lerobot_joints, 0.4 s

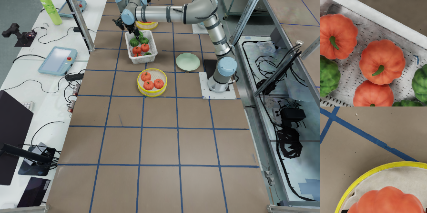R joints 70 -78 112 -141 -85 40, 606 -431 141, 28 -3 -96, -83 -51 -23, 70. L joints -104 -127 -63 -88 83 -55, 640 39 173, -15 -7 -99, 65 -76 -5, 89. Camera 460 1128 1017, -2 -49 -87, -100 -1 3
{"right_j1.pos": 69.5, "right_j2.pos": -78.2, "right_j3.pos": 111.6, "right_j4.pos": -140.9, "right_j5.pos": -84.8, "right_j6.pos": 39.6, "right_grip.pos": 78, "left_j1.pos": -104.5, "left_j2.pos": -126.5, "left_j3.pos": -62.7, "left_j4.pos": -88.3, "left_j5.pos": 83.5, "left_j6.pos": -54.9, "left_grip.pos": 100}

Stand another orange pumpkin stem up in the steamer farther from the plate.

{"right_j1.pos": 68.2, "right_j2.pos": -78.2, "right_j3.pos": 112.0, "right_j4.pos": -141.3, "right_j5.pos": -84.1, "right_j6.pos": 39.5, "right_grip.pos": 51, "left_j1.pos": -104.7, "left_j2.pos": -126.9, "left_j3.pos": -62.2, "left_j4.pos": -88.4, "left_j5.pos": 83.4, "left_j6.pos": -55.0, "left_grip.pos": 99}
